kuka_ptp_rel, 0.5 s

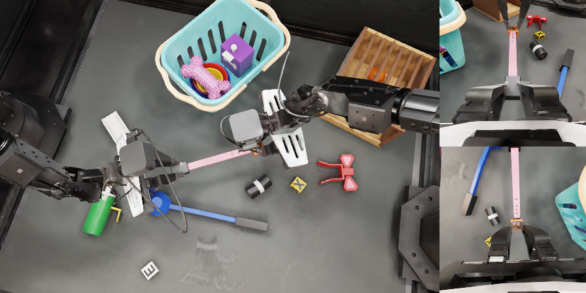R joints -20 10 24 24 43 -65, 86 -58 68, -19 33 -92, 86 50 0, 25. L joints -21 4 54 99 41 -137, 1 91 72, 41 -71 -58, -86 -50 1, 23. Camera -115 -29 700, 28 8 -96, 24 -97 -1

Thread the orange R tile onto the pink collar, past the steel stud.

R: PTP_REL {A1 0.17, A2 -0.11, A3 -0.58, A4 -1.32, A5 0.73, A6 1.09}
R: GRIP(0.0)
L: GRIP(0.0)
